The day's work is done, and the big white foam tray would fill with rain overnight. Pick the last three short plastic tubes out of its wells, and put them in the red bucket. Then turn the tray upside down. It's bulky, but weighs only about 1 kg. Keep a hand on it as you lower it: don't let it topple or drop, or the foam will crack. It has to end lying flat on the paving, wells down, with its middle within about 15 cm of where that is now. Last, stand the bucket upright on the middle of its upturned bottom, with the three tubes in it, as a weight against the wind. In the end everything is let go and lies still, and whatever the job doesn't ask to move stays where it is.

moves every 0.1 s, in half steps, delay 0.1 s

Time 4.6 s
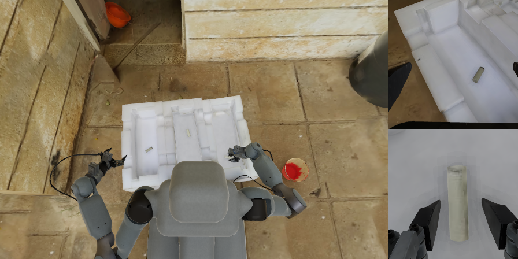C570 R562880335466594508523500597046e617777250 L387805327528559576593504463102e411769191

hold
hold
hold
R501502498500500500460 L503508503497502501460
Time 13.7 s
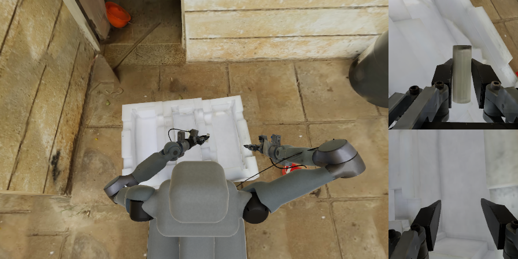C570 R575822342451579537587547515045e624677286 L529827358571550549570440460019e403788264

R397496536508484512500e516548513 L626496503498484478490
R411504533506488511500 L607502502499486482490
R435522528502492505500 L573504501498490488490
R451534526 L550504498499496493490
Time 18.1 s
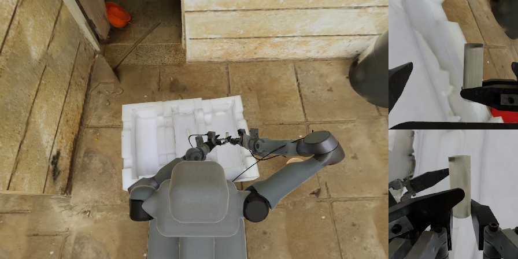C570 R550831352442573535581552526019e624693299 L550827359570542558567432469099e422798262

R525504493497502497490 L451470476501496507500
R551508481496504494490 L413478491504490512500
R568514471495506491490 L387484507505488515500
R587516461492508488490 L372488520505486515500
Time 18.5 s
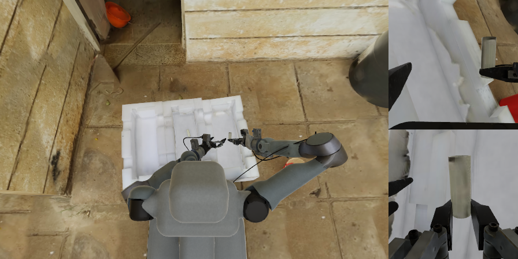C570 R560832350446576536584549522019e626691293 L532825356562548562575440472101e411794256

R597516457493508486490 L364494528503486514500e438470456
R601516457493508486490e529490438 L360498532503488514500e442468455
R602518455491508486490e526492439 L357498533505486515500
R604516460493510486490 L357500533505486515500
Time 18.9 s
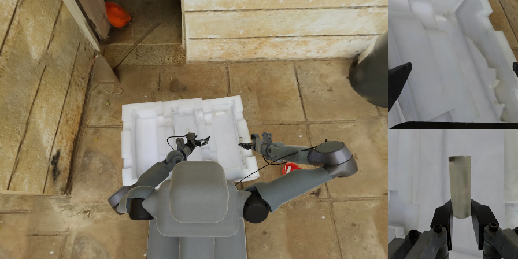C570 R578834343454582535589543516019e630688285 L507827360552554566582448477101e399787250

R604514460493510486490 L361500530503488514500
R603516457493510486490 L357500533504488517500
R603516457493508486490 L357498533504486517500e458458466
R606516456493508486490 L360500532505486515500e465462462
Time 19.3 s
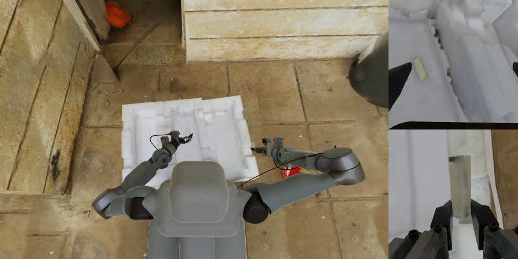C570 R600836335466587534594534508019e631685279 L475829366539559571590459485101e386775244

R607514459493508484490e504490480 L358502532505488515500
R605514458493508486490e504492478 L352504531503488519500
R603514457493510486490 L352504531503486519500
R606516456491510486490 L356504533504486517500e476464480
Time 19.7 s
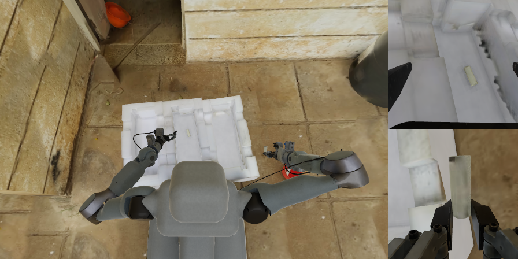C570 R618838329475591533597526502019e631683277 L450830370528561574595469490101e379767240

R604514455491510486490 L354506530504486517500e482470480
R608514457493510486490 L350504530504486517500
R606514456493508486490 L352504531504488517500
R607514454493508486490 L352504531503486519500
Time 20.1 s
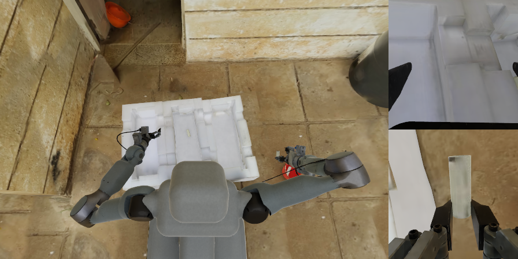C570 R639840322485594531598517495019e632683276 L422832375515562577598480497101e375760238

R605514454493510486490e510512485 L350506530503486519500e493488495
R605514452491510486490e511516483 L352502531504488517500e497496497
R607514454491510486490 L350504530502486516500
R597510461493508486490 L365504526502488516500
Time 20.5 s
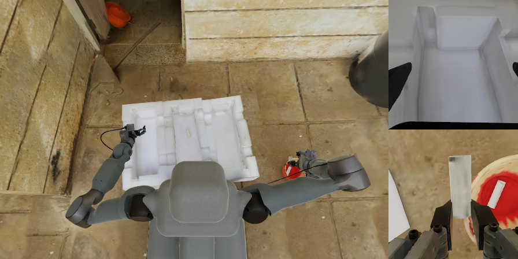C570 R659842315496596527599508488019e633686274 L394835380501563578600492505101e373756238

R583512460494506489490 L382498526503490514500
R558510469495504491490 L415496520503492510500
R541508473496504494490 L440494515504494506500e506510502
R521504480 L472494510e505510498
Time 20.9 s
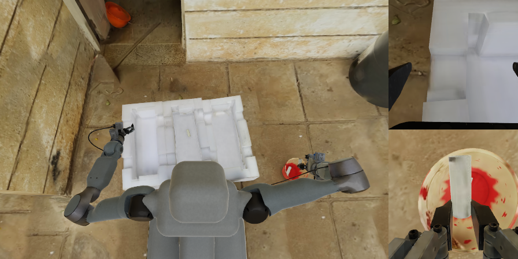C570 R671844311503597526599501484019e635688273 L376836383493562578599499510101e372756239

R509504484 L486492507
R503504488 L495492507
R503504488 L497492507
R503504488 L497490507
R503502488 L498492506
R500502489 L498492506
R501502492 L498492506
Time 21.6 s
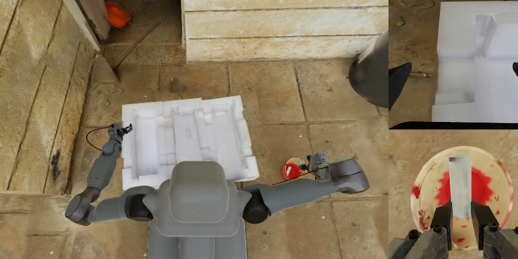C570 R672844310503597525599501484019e635689272 L375836383492562578599499511101e373756239

R501502492 L498492506
R501502492 L498492506
R500502494 L498492506
R501502492 L499496504
R501502492
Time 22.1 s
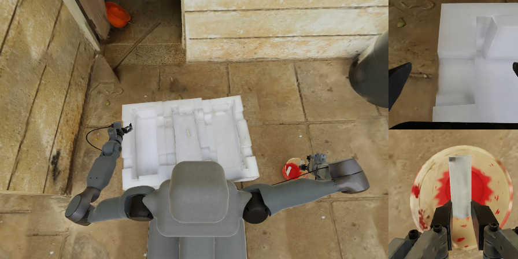C570 R672844310503597525599501484019e635689272 L375835383492561579599499511101e373756239

R500502494
R500502494
R500502494
R500502494
R500502494
R500502494
R500500496
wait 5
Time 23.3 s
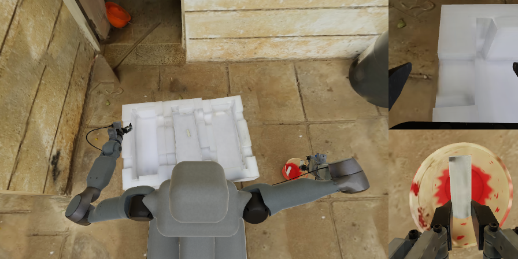C570 R672844309503597525599501484019e635689272 L375835384492561579599499511101e373756239

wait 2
R502514505
R503526508
R504552510
R507570514
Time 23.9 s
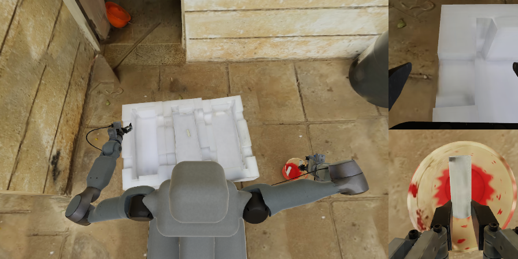C570 R672850310503597524599501485019e637697267 L375835384492561579599499511101e373756239

R506588511
R509596514
R511596511
R512602524506508500490e471702394
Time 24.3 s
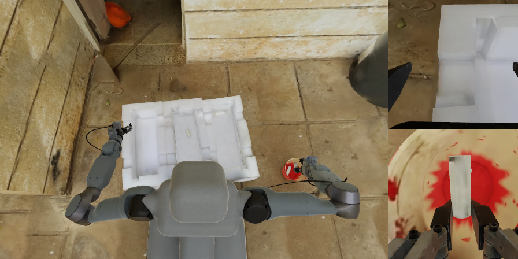C570 R673868308503598521599499487019e641721249 L375835384492561579599499511101e373756239

R501598530506508502490e468648478
R503580519
R510554506
R504542500
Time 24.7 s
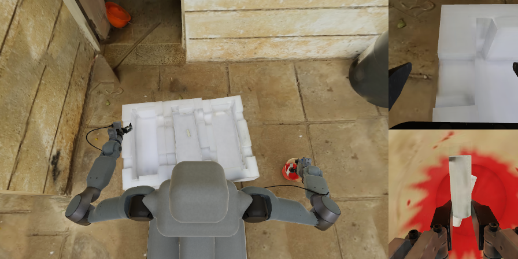C570 R672886312503597524599501484019e636747240 L375835384492561579599499511101e373756239

R504524500
R502516501
R502506501
hold
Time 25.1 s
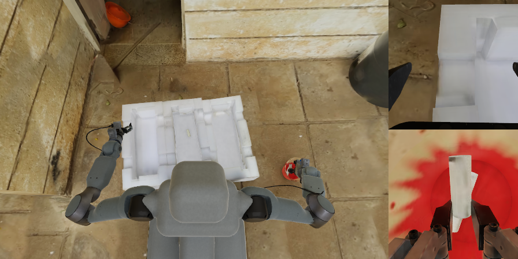C570 R673889312503597524599500484019e634751241 L375835384492561579599499511101e373756239

hold
hold
R500502500502500501527
R500500500502500501527
R499500497500500500523
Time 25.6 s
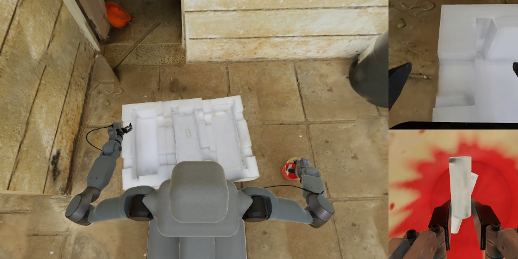C570 R673889312503597525599501484038e634752241 L375835384492561579599499511101e373756239

R499502497500500500508
hold
hold
hold
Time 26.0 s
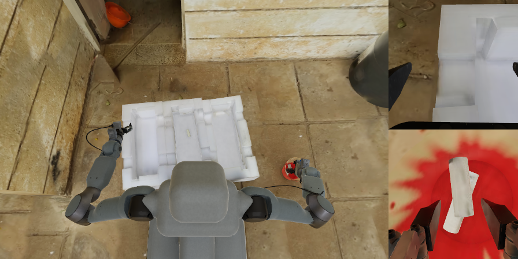C570 R673889312503597525599501484045e634751241 L375835384492561579599499511101e373756239

hold
R501486496
R502472494
R500442494
R495422491
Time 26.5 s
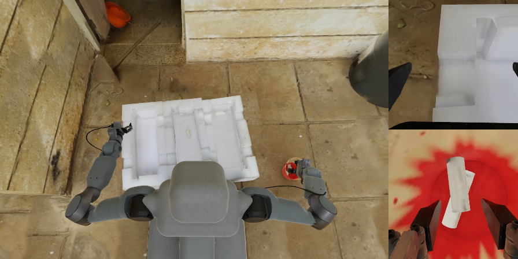C570 R674881311503597525599501483045e637739241 L375835384492561579599499511101e373756239

R492398488
R496394483
R487434488496496500500
R473444483493494501500e485352677
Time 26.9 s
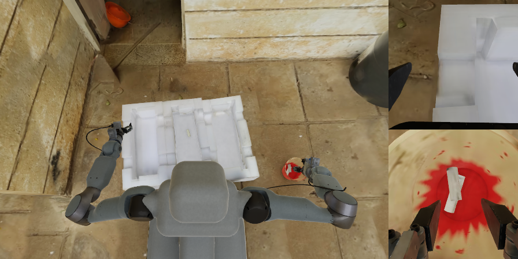C570 R675863312504596527598501482045e641716250 L375835384492561579599499511101e373756239

R481458473494496500500e478400625
R502426462493496497500e468398586
R477406478
R458396496500496500500
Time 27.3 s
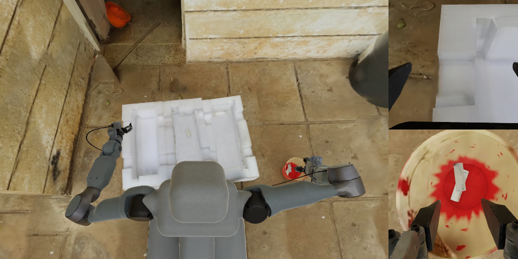C570 R670846310504597526599500485045e635691273 L375835384492561579599499511101e373756239

R417424508502494501500
R395448516501492503500
R368474529505492504500
R363490536506492502500
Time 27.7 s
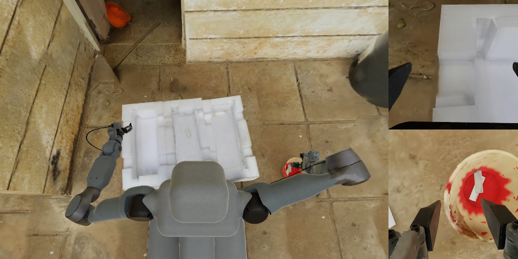C570 R651836315503596529599500490045e628677279 L375835384492561579599499511101e373756239

R349498539505490504500
R351498544505490504500e499494493
R350500541505490504500e508506490
R349500543505490504500
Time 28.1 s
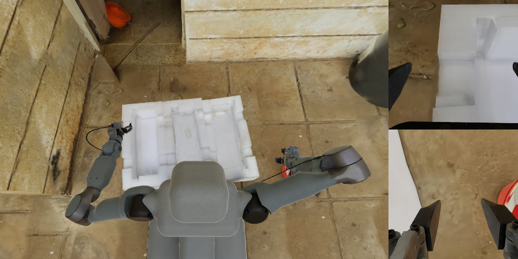C570 R627836323501595532600501495045e626676280 L375835384492561579599499511101e373756239

R349500543505490504500
R351502539505490504500
R351500539505490504500
R351500539505490504500e515560527
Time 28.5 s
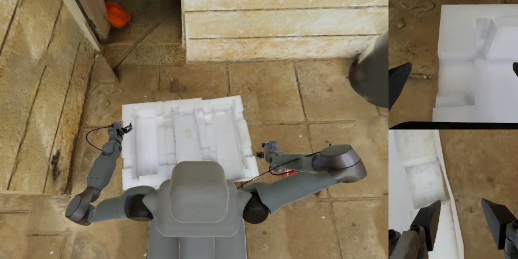C570 R599836333498593536600501502045e628682284 L375835384492561579599499511101e373756239

R351500539505488504500e504564545
R353500538505488504500
R354500541506490502500
R355502539504490501500
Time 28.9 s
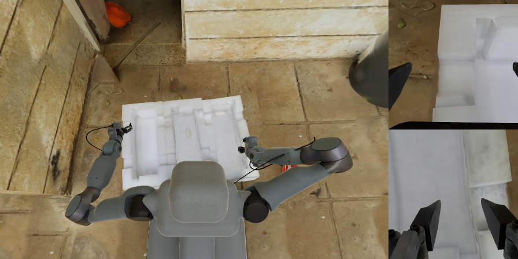C570 R571835342495592540600502508045e624692297 L375835384492561579599499511101e373756239

R354502536504488501500
R358502542506488502500e428546590
R360502543506490502500e424548582
R362502544506492502500
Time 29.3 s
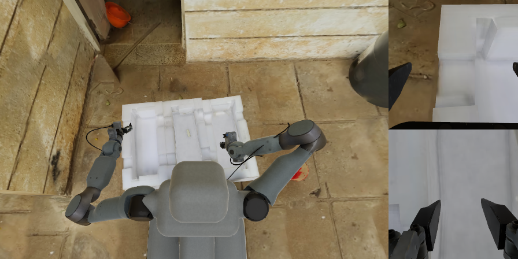C570 R542836350492590542599502515045e608699317 L375835384492561579599499511101e373756239

R361500546506490500500
R363500546506490500500
R364502549506490500500
R367506548506492500500e410548542
